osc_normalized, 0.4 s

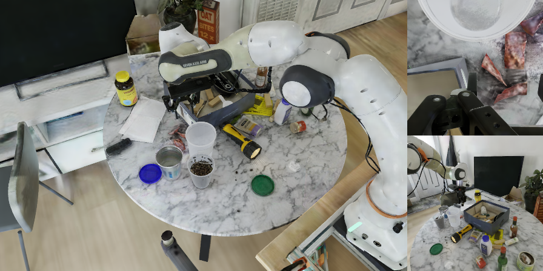R 678 206 162, -20 5 -98, 28 96 -1, 60. Camera -15 657 1091, 48 -38 -79, -62 -79 0

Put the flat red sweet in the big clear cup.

[-0.003, 0.148, -0.239, 0.000, 0.000, 0.000, -0.35]
